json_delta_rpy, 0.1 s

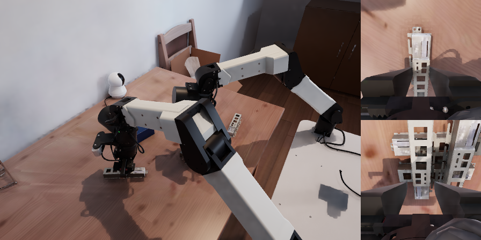R 365 71 58, 0 25 -97, -100 1 1, 40. L 499 258 31, 12 10 -99, -57 82 1, 28. Camera 92 581 628, 42 -66 -62, -85 -53 0

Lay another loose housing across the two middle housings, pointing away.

{"right": {"position": {"x": -2.2, "y": -7.4, "z": 6.4}, "rotation": {"roll": -0.4, "pitch": 0.2, "yaw": 0.5}, "grip": 0.61}, "left": {"position": {"x": -5.4, "y": -5.6, "z": 6.6}, "rotation": {"roll": 0.1, "pitch": 0.0, "yaw": -1.4}, "grip": 0.00}}
